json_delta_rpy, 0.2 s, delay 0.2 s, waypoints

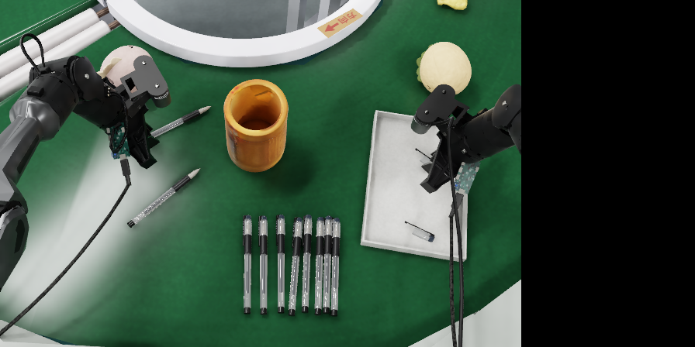R 453 -298 19, 20 24 -95, -77 64 0, 25. L 497 160 19, 18 -33 -93, 87 49 0, 20. Camera 7 -9 850, 45 -1 -89, 0 -100 2

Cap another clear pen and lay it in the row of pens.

{"right": {"rotation": {"roll": 0.1, "pitch": -0.1, "yaw": 0.1}, "grip": 0.27}, "left": {"position": {"x": 0.4, "y": -0.9, "z": -1.4}, "rotation": {"roll": 0.4, "pitch": 0.1, "yaw": 0.9}, "grip": 0.21}}
